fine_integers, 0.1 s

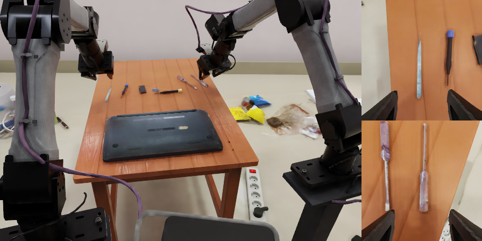R 540 -210 49, 50 10 -86, 20 -98 0, 55. L 544 170 89, 51 -19 -84, -23 -97 8, 49. Camera -354 182 465, 80 -26 -54, -30 -95 1
53981,-21020,4860,-29640,-3069,-8137,5465,54430,17005,8855,28682,-3075,8342,4856

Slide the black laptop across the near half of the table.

47857,-19874,7899,-29000,-6742,-7370,5578,47900,20536,7880,26644,117,6189,5004
